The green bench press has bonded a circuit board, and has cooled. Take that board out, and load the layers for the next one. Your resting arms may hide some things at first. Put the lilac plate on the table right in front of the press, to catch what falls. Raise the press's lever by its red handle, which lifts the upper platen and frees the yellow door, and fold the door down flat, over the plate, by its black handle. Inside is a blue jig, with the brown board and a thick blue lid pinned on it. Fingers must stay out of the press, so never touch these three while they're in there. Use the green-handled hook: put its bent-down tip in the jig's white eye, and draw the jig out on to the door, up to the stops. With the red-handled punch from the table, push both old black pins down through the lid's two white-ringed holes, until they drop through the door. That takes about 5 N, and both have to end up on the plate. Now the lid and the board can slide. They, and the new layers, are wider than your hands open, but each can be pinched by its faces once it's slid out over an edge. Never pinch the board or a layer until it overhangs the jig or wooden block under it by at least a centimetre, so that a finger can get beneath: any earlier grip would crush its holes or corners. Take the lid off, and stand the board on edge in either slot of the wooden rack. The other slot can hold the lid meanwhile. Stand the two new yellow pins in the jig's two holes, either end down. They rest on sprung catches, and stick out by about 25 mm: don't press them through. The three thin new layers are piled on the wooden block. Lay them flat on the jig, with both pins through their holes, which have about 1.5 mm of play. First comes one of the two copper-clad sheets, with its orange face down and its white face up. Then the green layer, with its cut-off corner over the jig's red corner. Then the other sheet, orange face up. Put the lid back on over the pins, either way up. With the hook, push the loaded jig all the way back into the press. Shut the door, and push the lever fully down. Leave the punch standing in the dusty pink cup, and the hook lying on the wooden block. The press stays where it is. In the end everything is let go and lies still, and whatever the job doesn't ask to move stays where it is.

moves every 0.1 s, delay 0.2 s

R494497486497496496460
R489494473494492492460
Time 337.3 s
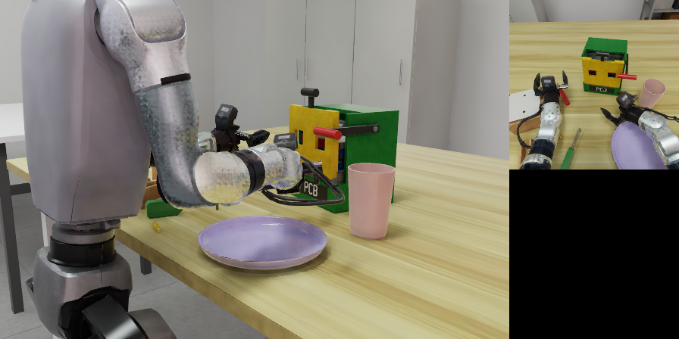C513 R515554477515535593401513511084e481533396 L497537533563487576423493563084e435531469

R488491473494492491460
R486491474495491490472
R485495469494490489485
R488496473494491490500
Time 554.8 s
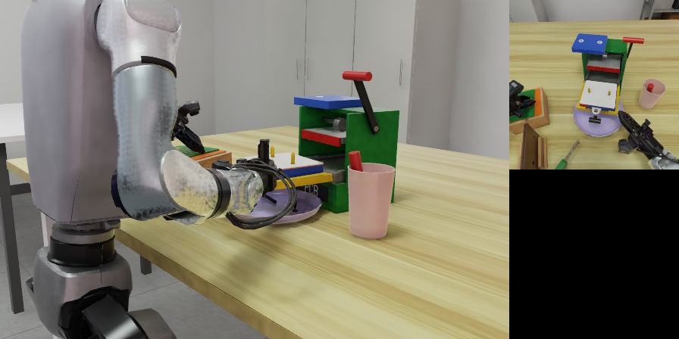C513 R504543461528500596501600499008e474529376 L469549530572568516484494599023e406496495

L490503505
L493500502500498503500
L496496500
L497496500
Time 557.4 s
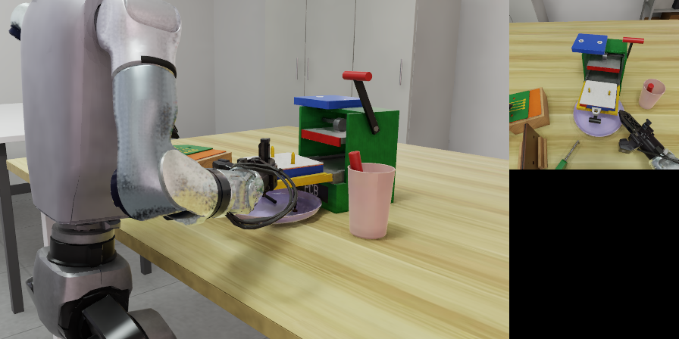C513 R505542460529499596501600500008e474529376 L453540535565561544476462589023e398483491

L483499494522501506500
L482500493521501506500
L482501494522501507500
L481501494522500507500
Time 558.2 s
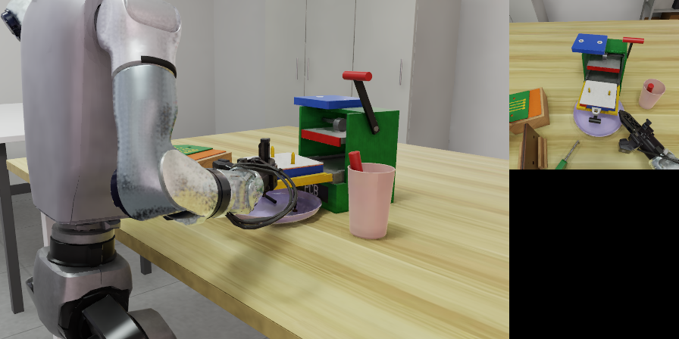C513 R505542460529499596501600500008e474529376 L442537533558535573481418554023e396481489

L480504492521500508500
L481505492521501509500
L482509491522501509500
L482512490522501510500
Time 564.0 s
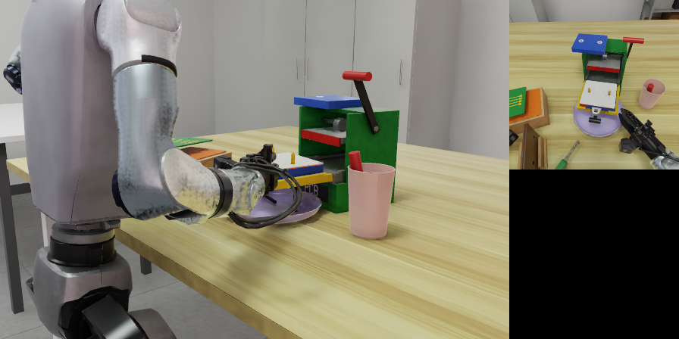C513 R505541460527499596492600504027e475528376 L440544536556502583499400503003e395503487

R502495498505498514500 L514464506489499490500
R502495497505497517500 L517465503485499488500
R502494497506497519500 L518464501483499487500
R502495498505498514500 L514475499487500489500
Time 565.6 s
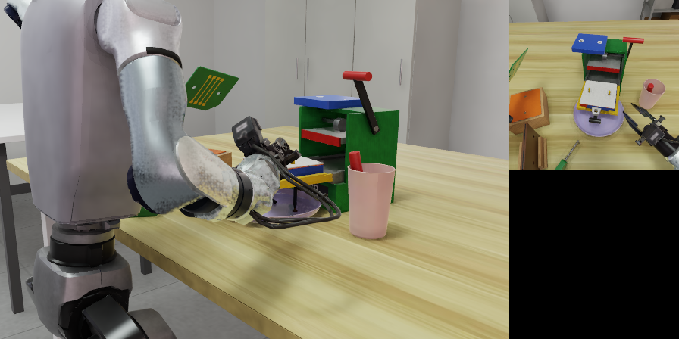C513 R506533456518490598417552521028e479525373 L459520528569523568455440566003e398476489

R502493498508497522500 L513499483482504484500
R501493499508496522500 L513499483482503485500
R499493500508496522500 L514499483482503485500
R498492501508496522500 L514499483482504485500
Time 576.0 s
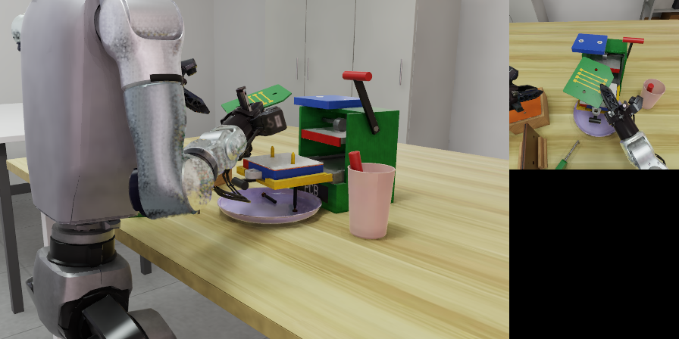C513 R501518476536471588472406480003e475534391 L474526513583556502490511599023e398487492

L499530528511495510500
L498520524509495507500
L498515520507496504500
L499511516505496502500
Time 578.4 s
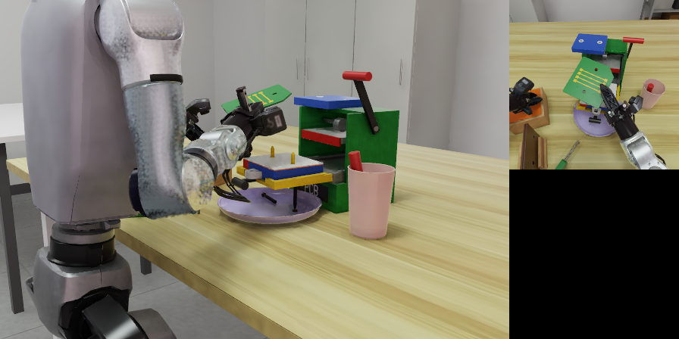C513 R501518476536471588472406480003e475534391 L475548526569569520484487598023e406501495

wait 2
R500483500
R500467500
R500454499
R501451499
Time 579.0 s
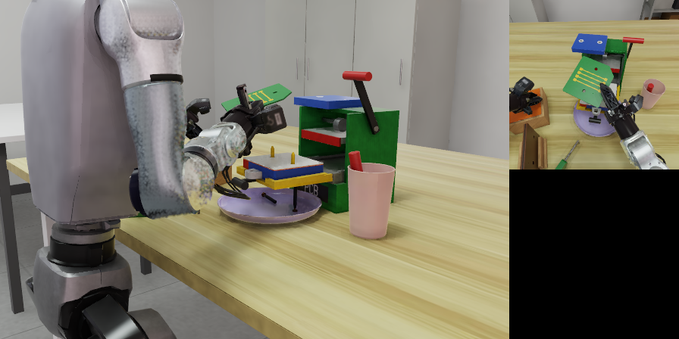C513 R501516476537472589473406481003e476534391 L475548526569569520484487598023e406501495

R501451499
R501452498
R501470498
R502487498
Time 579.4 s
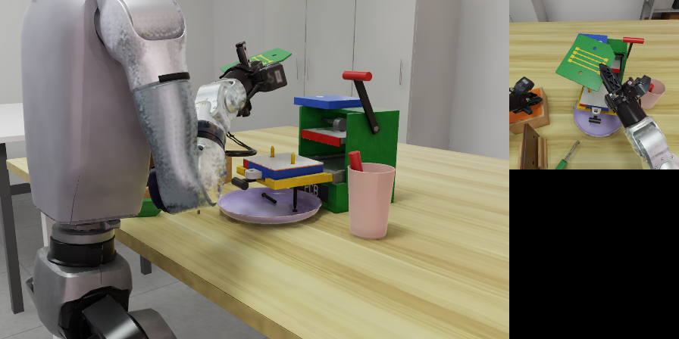C513 R501499477536471589473406480003e480533395 L475548526569569520484487598023e406501495

R503499499
R502498499
R502498500
R502499500
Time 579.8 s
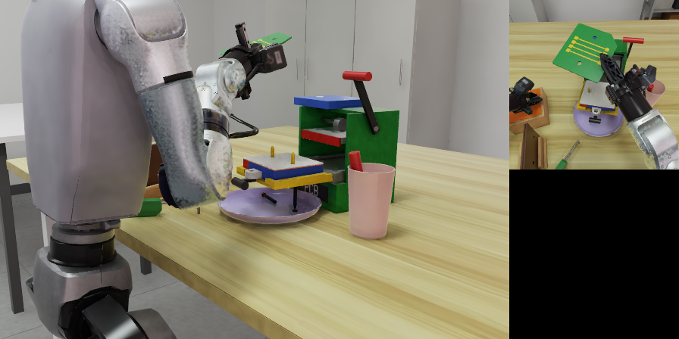C513 R501493476536471589473406480003e482533398 L475548526569569520484487598023e406501495

hold
hold
hold
hold
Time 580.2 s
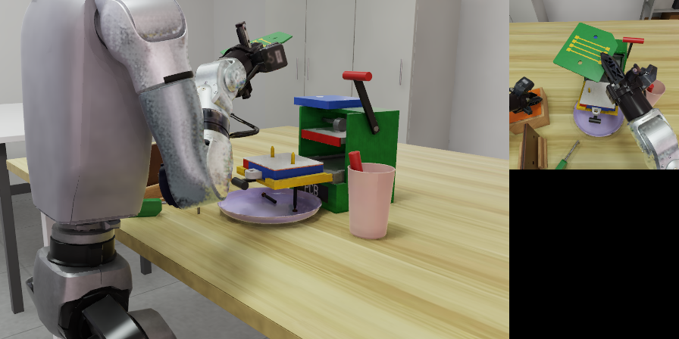C513 R501493476537471588473406480003e482533398 L475548526569569520484487598023e406501495

hold
R500499500e500500500
R499498499500501498500e500500500
R499497499500502495500e500500500
R499496499500503493500e500500500
R498495499501503491500e499500500
R497494498501504489500e499500499
R496494498500504487500e499500499
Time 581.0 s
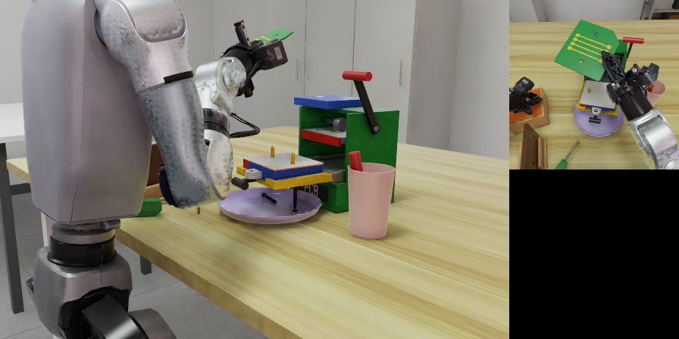C513 R502492476537468587466408481003e482533398 L475548526569569520484487598023e406501495

R495494498500505485500e498501499
R494494498499506483500e498501499
R494494498499507481500e498501499
R491494499498507479500e498501499
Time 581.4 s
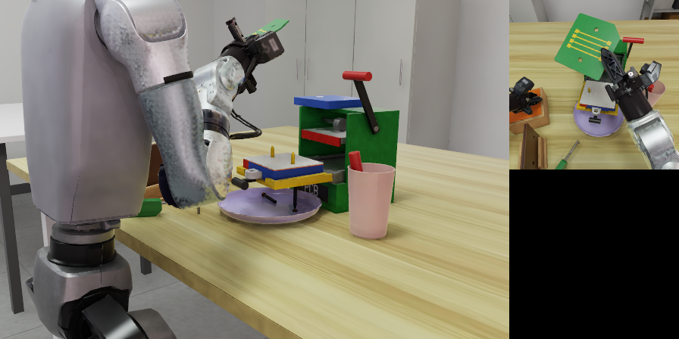C513 R500489475536461585450415482003e482533398 L475548526569569520484487598023e406501495

R489495500498507478500e498501499
R488496501498507476500e498501499
R487498501497507475500e497501499
R485500503495508474500e497501499
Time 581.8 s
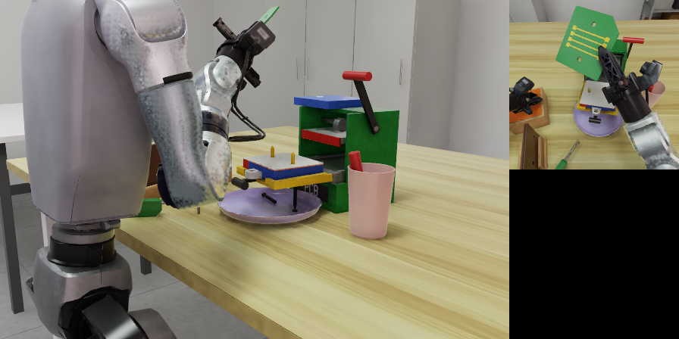C513 R498486475532453582429431488003e481533398 L475548526569569520484487598023e406501495

R484502504494508473500e497501499
R483504505494508472500e498501499
R483507507493508472500e497501499
R483510508492508471500e497501499
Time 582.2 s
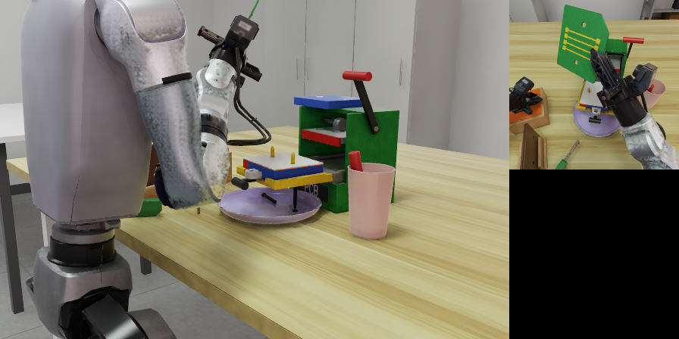C513 R493486475523448582410457498003e481533398 L475548526569569520484487598023e406501495

R484513509491509471500e497501499
R486516510490509471500e497501499
R487519510489509471500e497501499
R489521511487509471500e497501499
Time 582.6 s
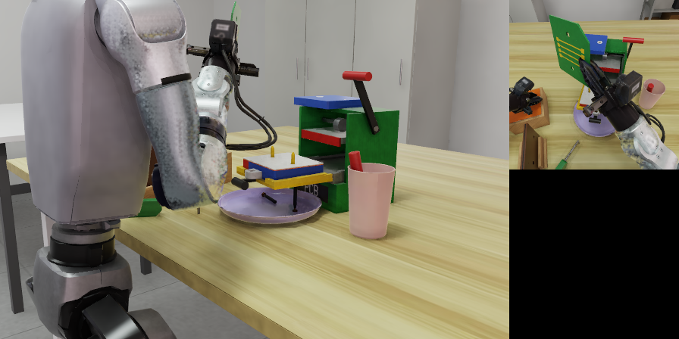C513 R487489478513449585401492510003e480533398 L475548526569569520484487598023e406501495

R492523511487509471500e497501499
R495525511486510472500e497501499
R499526510486510473500e497501499
R501526509486511474500e497501499
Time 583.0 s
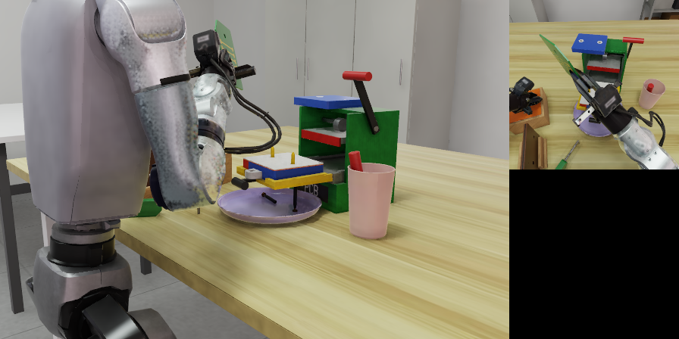C513 R484496482505459591406530518003e479534398 L475548526569569520484487598023e406501495

R504526507486511474500e497501499
R506526506486511475500e497501499
R509525505486511476500e497501499
R511523503487512477500e497501500
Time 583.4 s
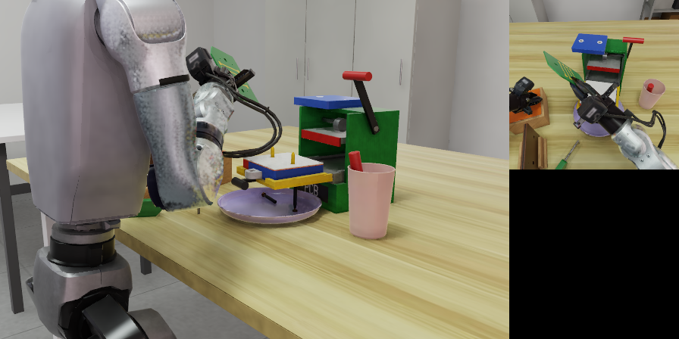C513 R485505485506474596424562521003e479534398 L475548526569569520484487598023e406501495

R513522502487512478500e497501499
R514520500487512479500e497501499
R515517499488512480500e497501500
R515515497489511481500e497501499
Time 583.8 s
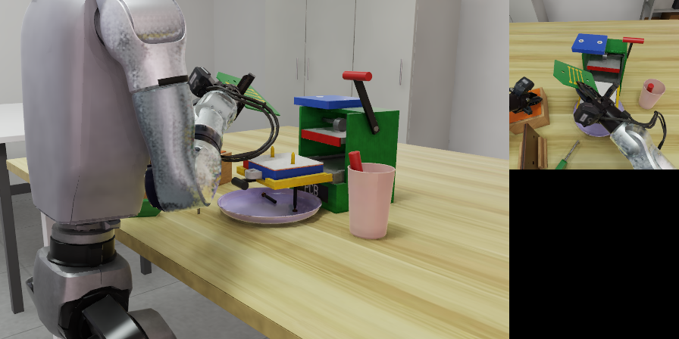C513 R489513486514488598448584518003e478534398 L475548526569569520484487598023e406501495

R515513496490511483500e497501499
R515511496491511484500e498501499
R515508495491511485500e498500500
R513506495492509486500e498500500
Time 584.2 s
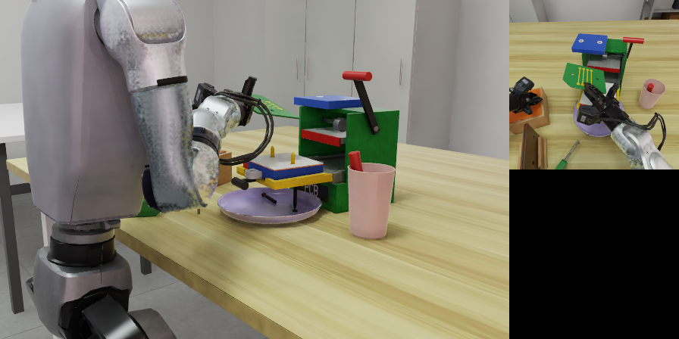C513 R495518485526497597471595511003e477534398 L475548526569569520484487598023e406501495

R512504494494508488500e498500499
R510503495495508489500e498500499
R510502495495507490500e498500500
R507502496496506492500e498500500
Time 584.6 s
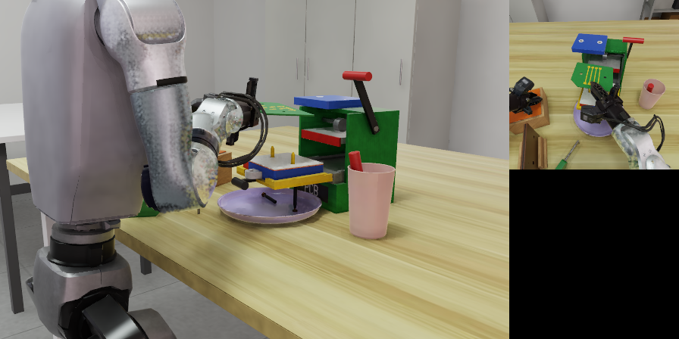C513 R500521483536500593488599504003e477534398 L475548526569569520484487598023e406501495

R505501496497504494500e498500499
R504500497498503496500e499500499
R501500498499502497500e499500499
Re499500500
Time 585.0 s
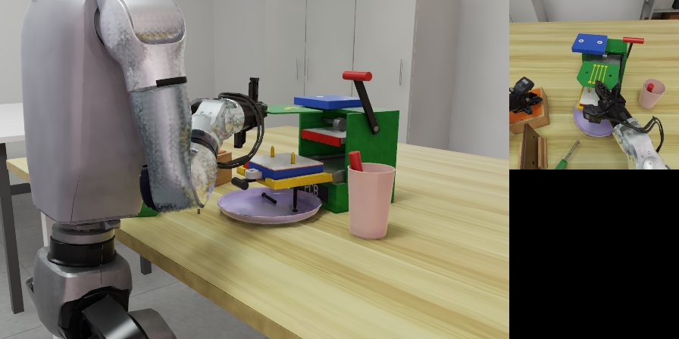C513 R503521482543502590497600500003e476534398 L475548526569569520484487598023e406501495

hold
R498499500
R498499500
R498499500
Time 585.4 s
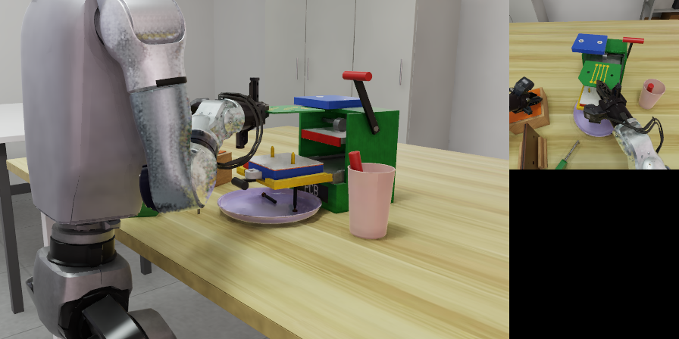C513 R504521482544502590499600499003e476534398 L475548526569569520484487598023e406501495

hold
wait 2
R500512500
R500523500
R500529501
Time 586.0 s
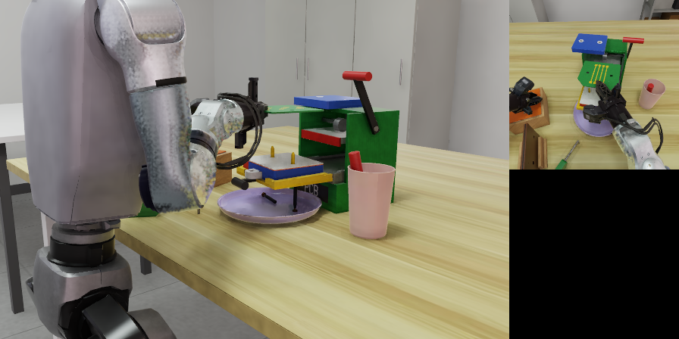C513 R503521482544501590500600500003e476534397 L475548526569569520484487598023e406501495

R499526501
R499516501
R499514500
R499512500
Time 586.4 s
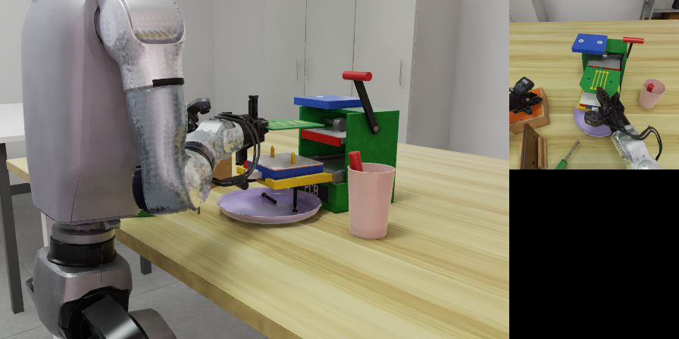C513 R504529481545500589501600500003e475535396 L475548526569569520484487598023e406501495

R499514500
R500512501
R499512501
R499511501
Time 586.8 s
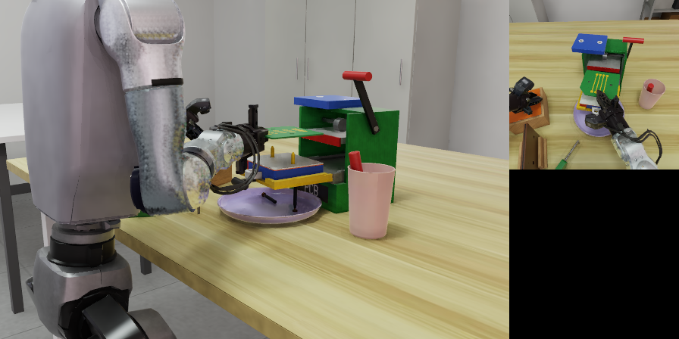C513 R504533481545500589501600500003e474535396 L475548526569569520484487598023e406501495

R499511500
R499509500
R499506500
R499503501
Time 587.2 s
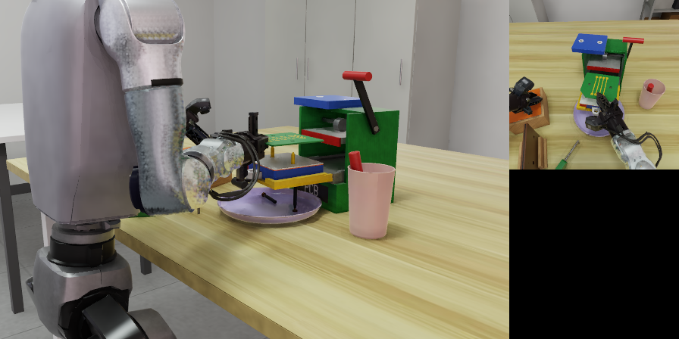C513 R504536481545500589501600499003e474535396 L475548526569569520484487598023e406501495

R499502501
R499502501
hold
hold
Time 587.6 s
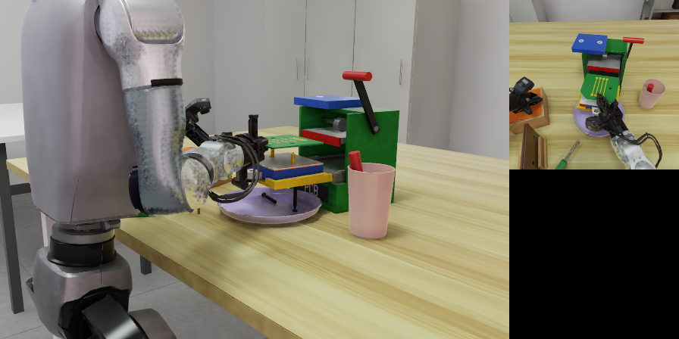C513 R504536481545500590501600499003e474535396 L475548526569569520484487598023e406501495

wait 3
R501503500501498500500
R501506499502495501500
R502504499502496501500
R503504499
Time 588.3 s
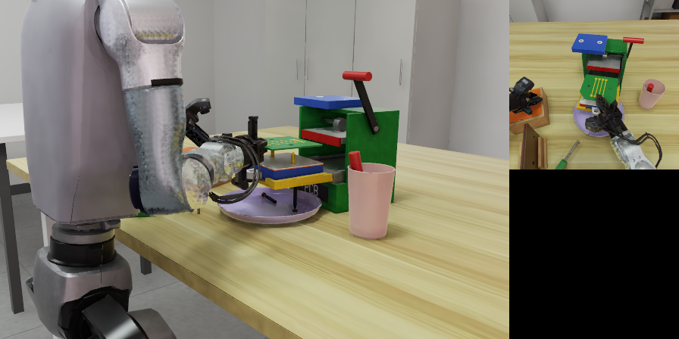C513 R503537482543501590500600499003e474535396 L475548526569569520484487598023e406501495

R502503499
R502505499
R502505499
R502506500
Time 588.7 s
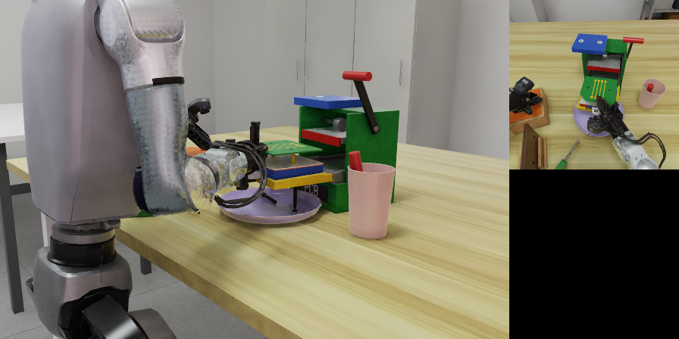C513 R503539482540500592499600500003e475534395 L475548526569569520484487598023e406501495

R502505501
R501504501
R501502500
hold
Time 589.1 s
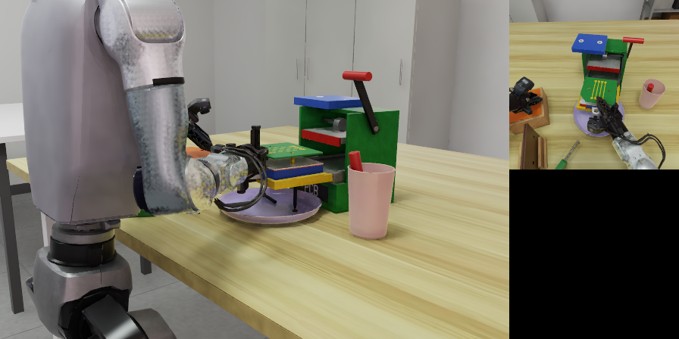C513 R503541482540499591499600501003e475534395 L475548526569569520484487598023e406501495

hold
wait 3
R501500499500500500514 L500505501498500500500
R500499498500500500507 L501509502
R498500493 L501511502
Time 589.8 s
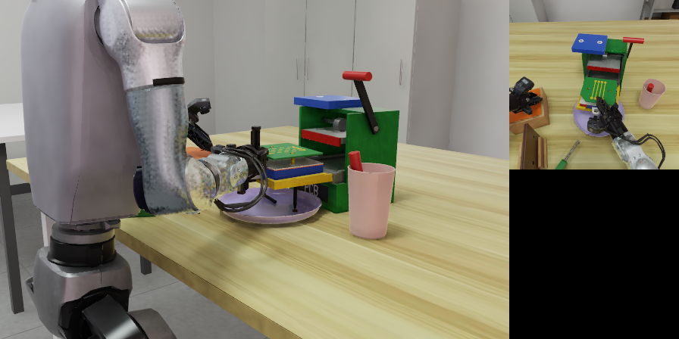C513 R504541482540499592499600501005e475534395 L475548526569569520484488598023e407501495

R496502488 L499511500
R494499486 L498507501
R492499485 L497505501
R489496480 L491504504
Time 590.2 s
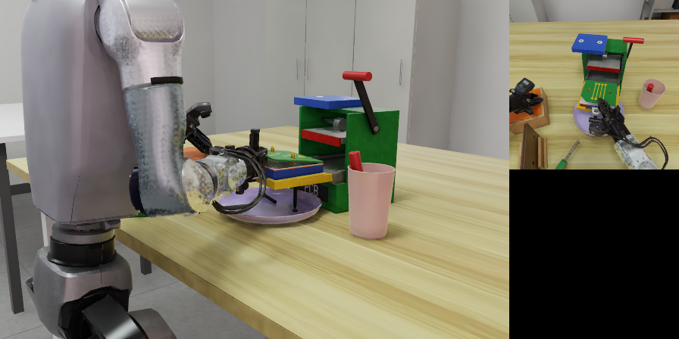C513 R503541479540500592498600501008e474534393 L475550527570569520484489598023e407502495

R487494474 L485504507
R490491482502500498500 L482503509
R495492493 L483503509
R499495500 L484503509
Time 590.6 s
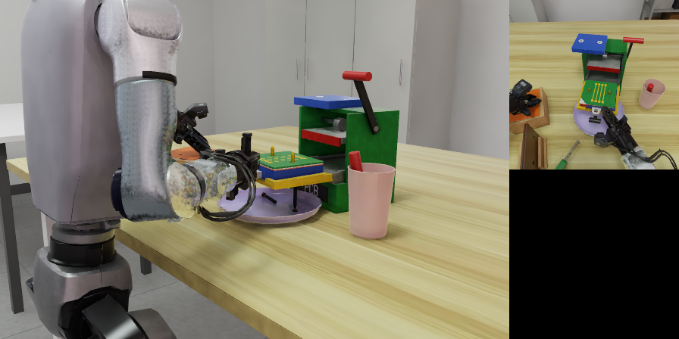C513 R499542471540501592497600500008e471533386 L473550528571568518485490598023e406502494

R499498500 L484504509
L484504509
L483504510
L486504507
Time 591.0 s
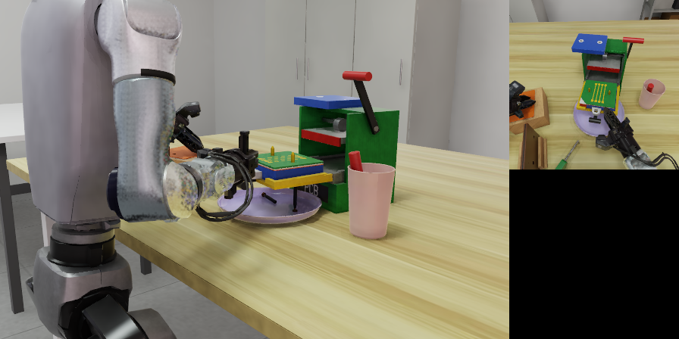C513 R499541471540500592498600501008e471533384 L469550530571568518486490598023e405501494

L490505504
L495501500
L497498499
L498498499
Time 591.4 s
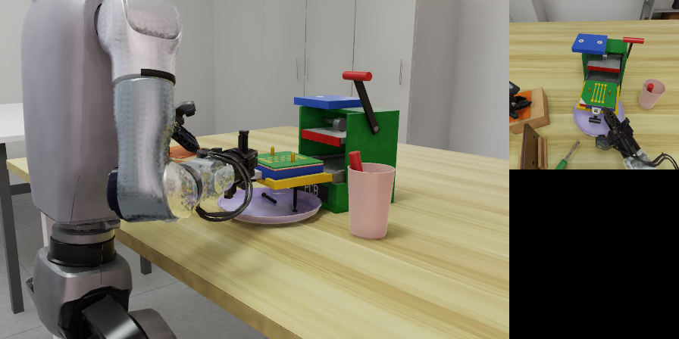C513 R499540471540500592499600501008e471533384 L466550532571568518485489598023e404501494

L500496498
L500493499
L500491500
L501491500
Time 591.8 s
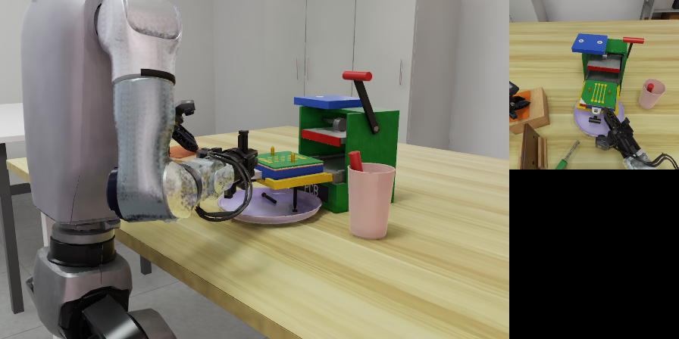C513 R499540471540499592499600501008e471533384 L465549532569570519485489598023e404499494

L501493499
L500496499
L500499500
hold
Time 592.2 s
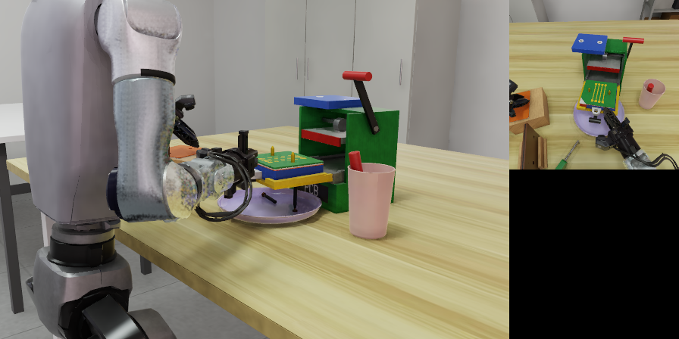C513 R499540471540499592499600501008e471533384 L466546532569570519485489598023e403498494

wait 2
L495493500506501499500
L491485499514503498500
L491482497520505498500
L494482496521506497500
